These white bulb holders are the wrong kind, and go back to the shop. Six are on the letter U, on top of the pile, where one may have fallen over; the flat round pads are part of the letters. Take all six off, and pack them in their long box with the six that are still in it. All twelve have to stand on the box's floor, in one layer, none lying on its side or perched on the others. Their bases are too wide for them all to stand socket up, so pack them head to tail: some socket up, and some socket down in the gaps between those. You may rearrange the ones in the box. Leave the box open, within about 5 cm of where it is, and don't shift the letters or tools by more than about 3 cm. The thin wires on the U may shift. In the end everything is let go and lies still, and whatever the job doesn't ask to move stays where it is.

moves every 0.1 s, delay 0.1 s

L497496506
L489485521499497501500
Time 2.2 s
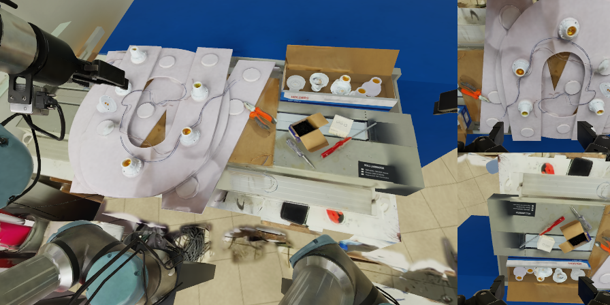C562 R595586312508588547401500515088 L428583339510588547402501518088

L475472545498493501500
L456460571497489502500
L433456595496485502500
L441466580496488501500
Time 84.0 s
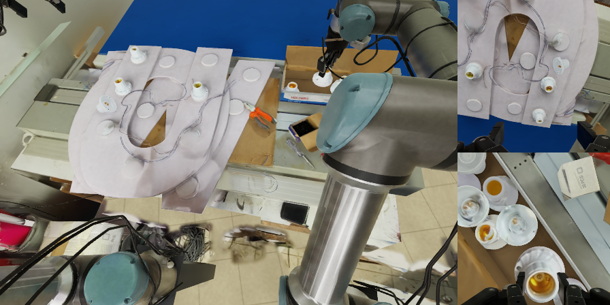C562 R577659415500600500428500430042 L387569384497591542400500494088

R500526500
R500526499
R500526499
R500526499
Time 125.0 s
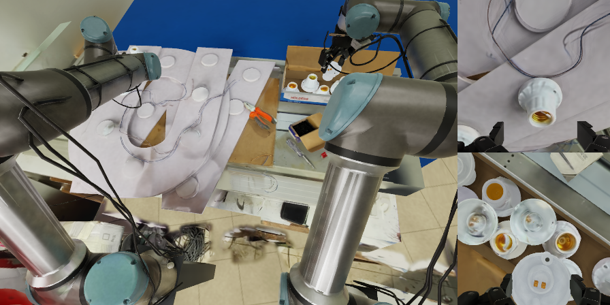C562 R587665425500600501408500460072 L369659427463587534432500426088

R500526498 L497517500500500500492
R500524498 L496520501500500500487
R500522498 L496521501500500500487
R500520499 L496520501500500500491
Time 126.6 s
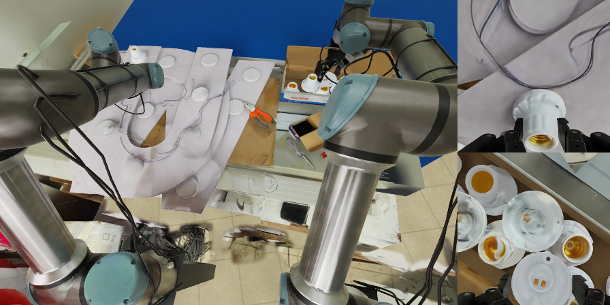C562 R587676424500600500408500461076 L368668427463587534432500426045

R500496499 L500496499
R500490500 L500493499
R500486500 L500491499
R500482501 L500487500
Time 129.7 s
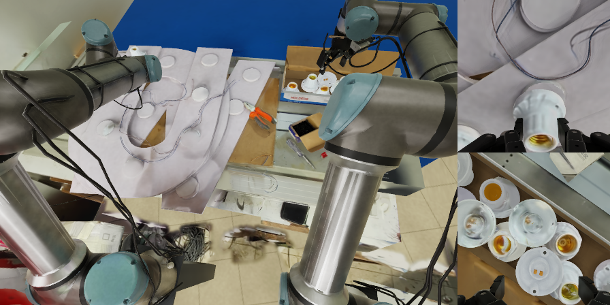C562 R587666424500600500408500461088 L371661428466587537434506425045

L563497514517490480490
L574495514519489476490
L584492514520488472490
L592489512520487468490
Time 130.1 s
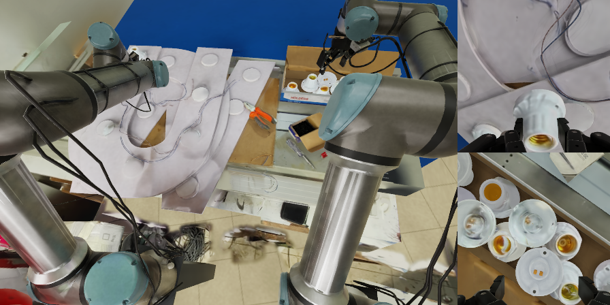C562 R587666424500600500408500461088 L386660432477585547443527422045

L600485508520487464490
L607482503519487460490
L612478497518488457490
L616474491516489454490
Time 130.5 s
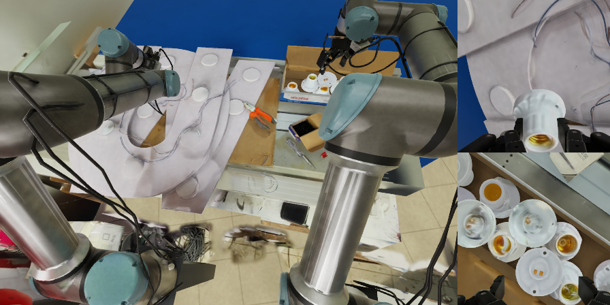C562 R587666424500600500408500461088 L410657434496580559465555424045

L618470483513491452490
L619467475510493451490
L618463467507495450490
L615461459503497449490
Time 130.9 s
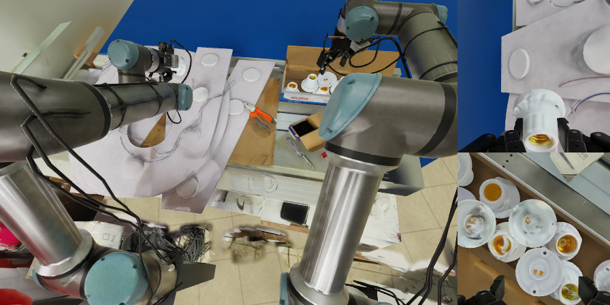C562 R587666424500600500408500461088 L438650430522569569496571430045

L611459451500499450490
L606458444497501451490
L600458438495503452490
L592458433492505455490
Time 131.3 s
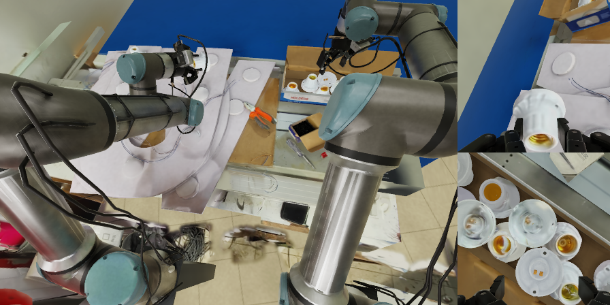C562 R587666424500600500408500461088 L465640419547555569526567430045

L584459430491507457490
L575461428489509461490
L566464428488510465490
L558467430488511468490
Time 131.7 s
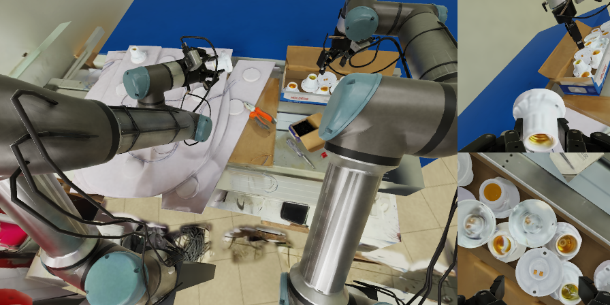C562 R587666424500600500408500461088 L485631403567539563542549424045

L549470434488510472490
L541474441489510476490
L532478449490509481490
L525483458492507485490
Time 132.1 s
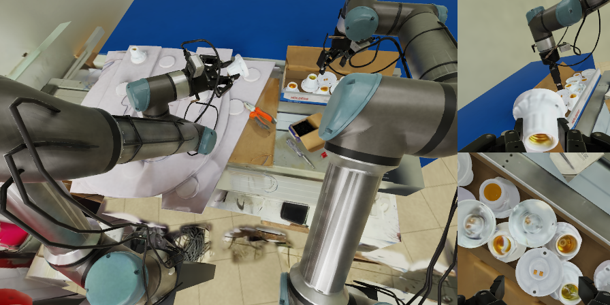C562 R587666424500600500408500461088 L496624388580528553545531416045

L517488469494505490490
L511492480497503494490
L506495488498502496490
L503497493
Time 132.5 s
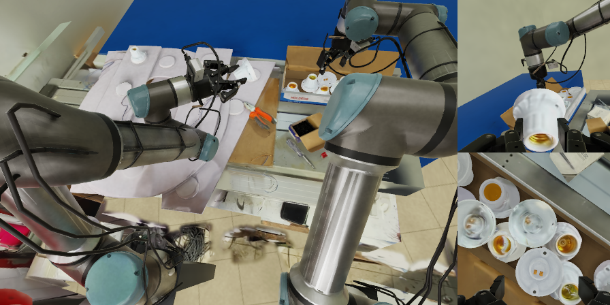C562 R587666424500600500408500461088 L500622381584524549544524413045

L502498496
L501499498
hold
hold
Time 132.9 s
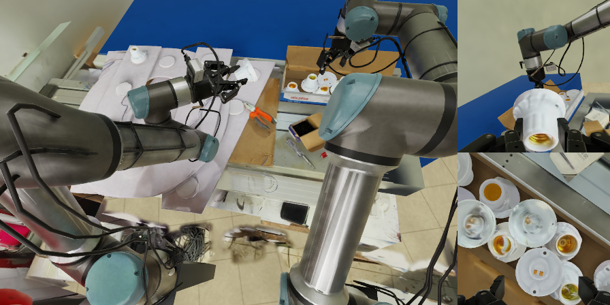C562 R587666424500600500408500461088 L500621380585523548543523413045

R496500499499500501500
R488501493497500504500
R474501485494501509500
R457501474489501515500
R440498463485503521500
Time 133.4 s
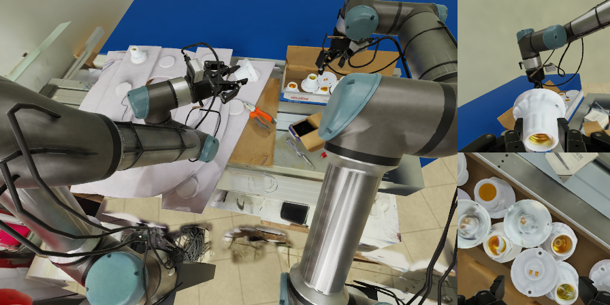C562 R583666422495600497408494461088 L500621380585523548543523413045

R424491452481505526500
R411482443477507530500
R401470437474509534500
R394457434471512536500
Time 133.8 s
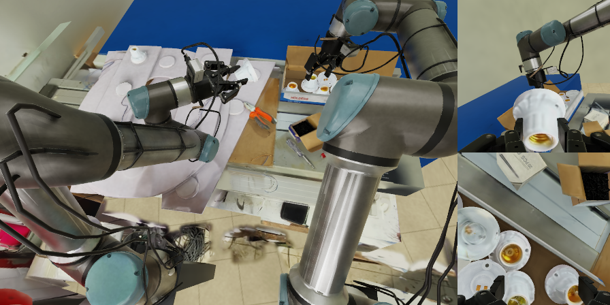C562 R565665410473594481411468468088 L500621380585523548543523413045

R418462448477510528500
R417452450475513528500
R417443452473515528500
R413432453470518529500
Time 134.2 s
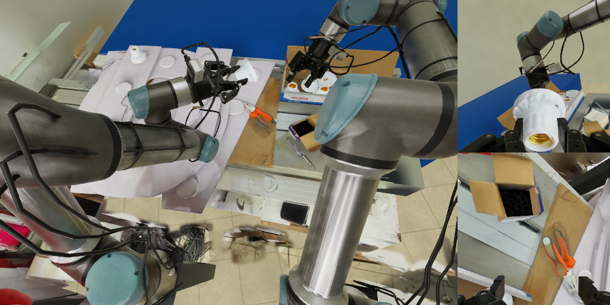C562 R543656397448578466420441486088 L500621380585523548543523413045

R412423456467520530500
R417419463467521528500
R425420471467521526500
R435425480470521522500
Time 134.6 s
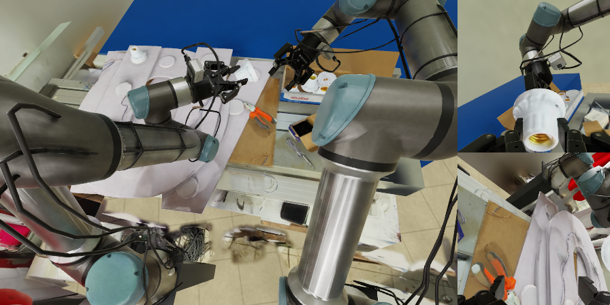C562 R522638386426552458437424517088 L500621380585523548543523413045

R446433487473519518500
R458445492478516514500
R471459496484512510500
R482473498490507506500
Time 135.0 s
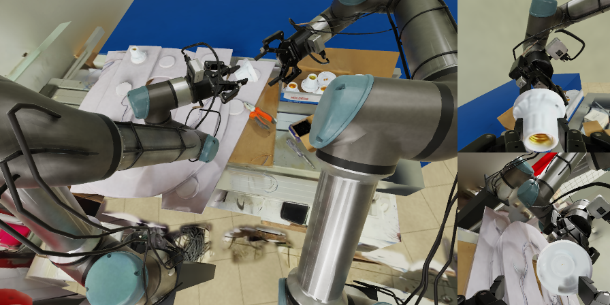C562 R510623383413532461453422542088 L500621380585523548543523413045

R490483499494504503500
R494490499497502501500
R497494499
R498496499
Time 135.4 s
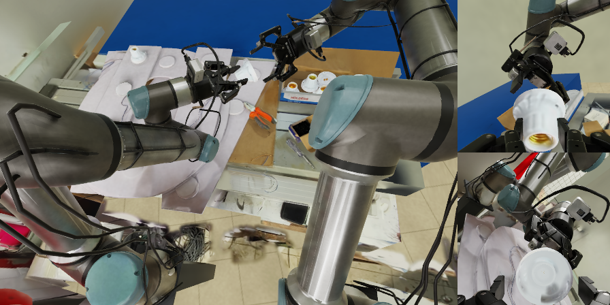C562 R508620383411528463456423547088 L500621380585523548543523413045

R499497499
R499498499
hold
hold
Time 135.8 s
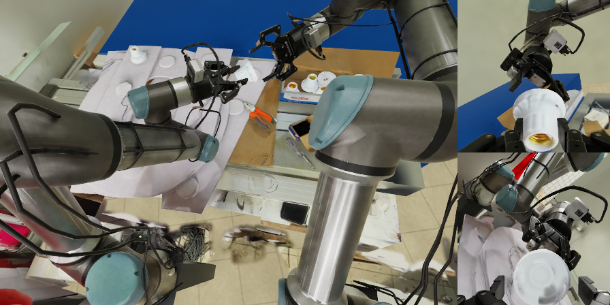C562 R507619383411528463456423547088 L500621380585523548543523413045

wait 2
R499501500
R498501500
R497501499
R496501499
R496501499
R496501499
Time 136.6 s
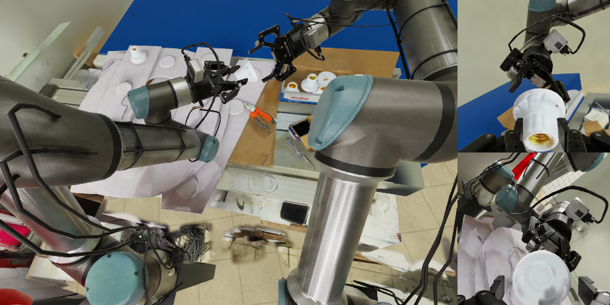C562 R506619382411528463456423547088 L500621380585523548543523413045

R496501499
R497501499
R497501499
R497501499
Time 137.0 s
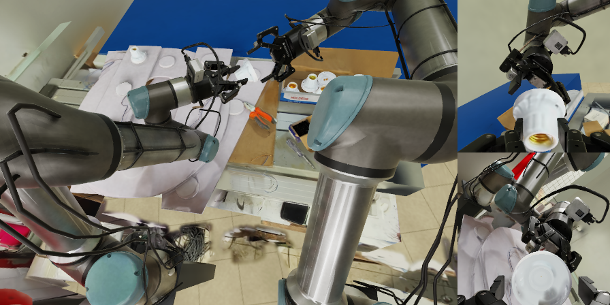C562 R505620382411528463456423547088 L500621380585523548543523413045

R496501499
R496501499
R497501500
R497501500
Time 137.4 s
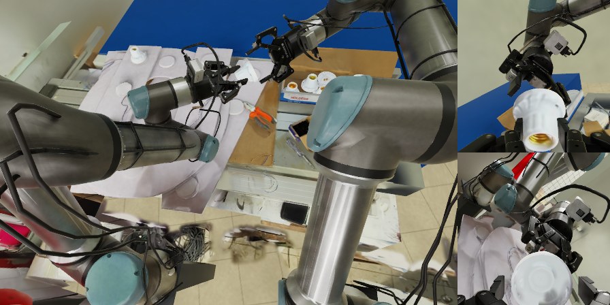C562 R505620382411528463456423547088 L500621380585523548543523413045

R497501500
R497501500
R498501500500500500460
R498500500500500500460
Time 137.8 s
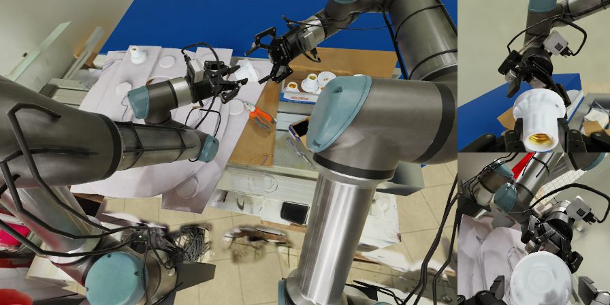C562 R504620382411528463456423547088 L500621380585523548543523413045

R499500500500500500460
hold
R500500500500500500460
R500500500500500500460
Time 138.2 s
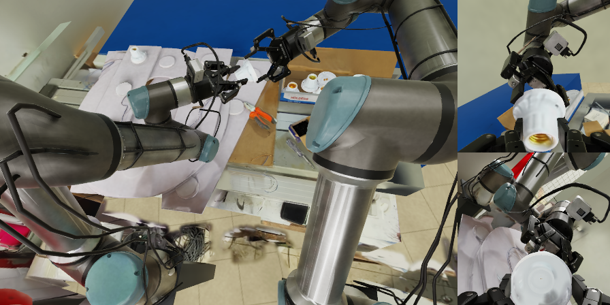C562 R504620382411528463456423547073 L500621380585523548543523413045

R500500500500500500460 L500500499500500500540
R500500500500500500460 L500500499500500500540
L500500500500500500540
L500500500500500500540
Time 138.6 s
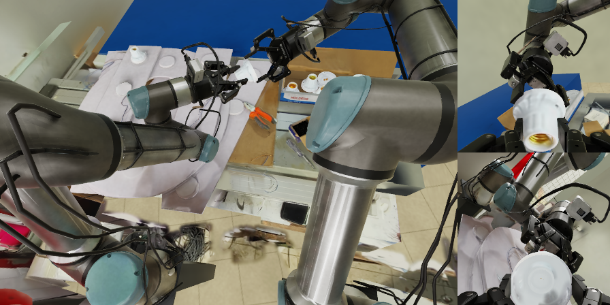C562 R504620382411528463456423547073 L500621380585523548543523413050

L500500500500500500538
L500500500500500500521
L500500500500500500505
hold
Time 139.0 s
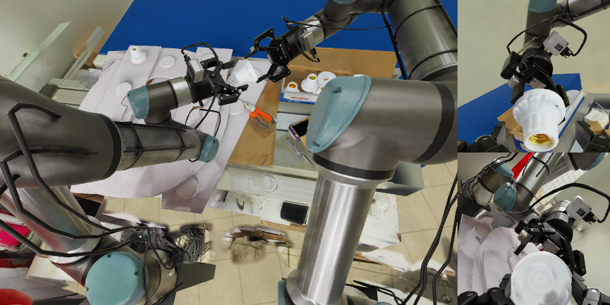C562 R504620382411528463456423547073 L500621380585523548543523413087

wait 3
R501502499501499500490
R505508498504497498490
R510517497508494495490
R518528497512490491490
R527539498517486487490
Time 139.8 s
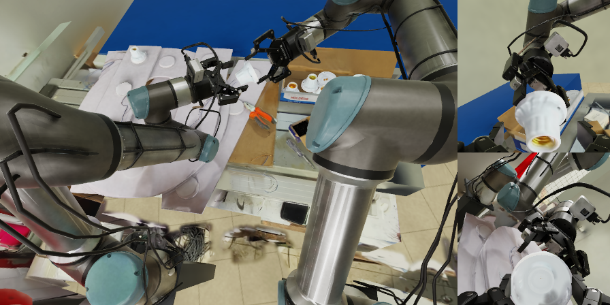C562 R505622381413531461453423543073 L500621380585523548543523413088

R536550501521483483490
R546559506525480478490
R556565514528479474490
R565568523531479470490
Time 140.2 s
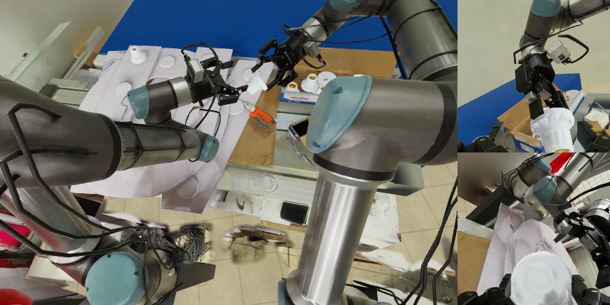C562 R514635381425550457437425521073 L500621380585523548543523413088

R573567534532480467490
R580562544533481465490
R585554552533484463490
R587543558532486463490
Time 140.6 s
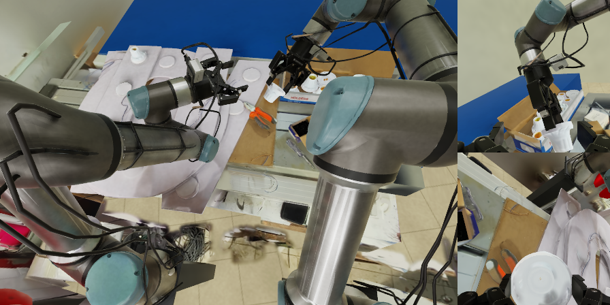C562 R532651390450578464418443491073 L500621380585523548543523413088

R586532561531489463490
R583520560529492465490
R576510557526495467490
R567502550523497472490
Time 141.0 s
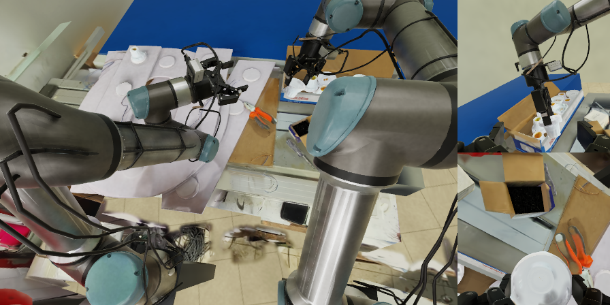C562 R552659404479596483407475472073 L500621380585523548543523413088

R554497541519498477490
R540495530514499483490
R525496519509499489490
R515497511505500493490
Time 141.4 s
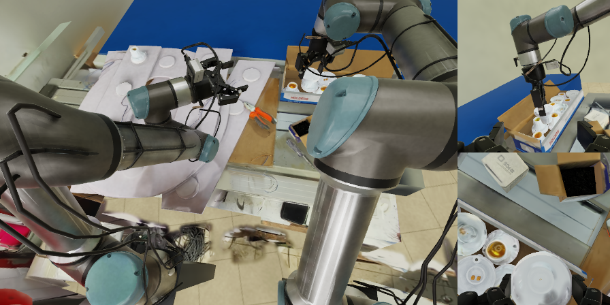C562 R564658413497600497405496469073 L500621380585523548543523413088

R507498506503500496490
R503499503
hold
hold
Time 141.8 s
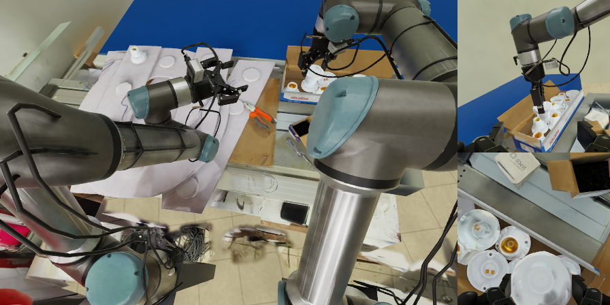C562 R566658415500600500405500469073 L500621380585523548543523413088

hold
L500500502500500501500
L499502509502499503500
L496505520503498505500
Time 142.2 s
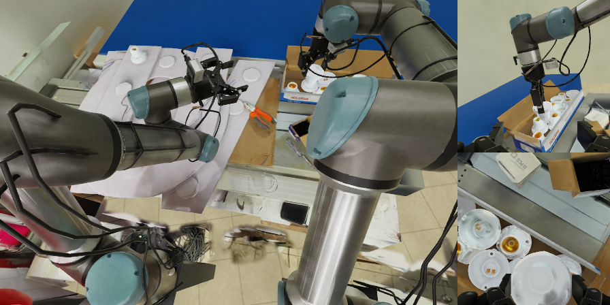C562 R566658415500600500405500469073 L500621380585523548543523413088

L493508535505496509500
L489513550507494513500
L484518565509493517500
L478522578511492521500
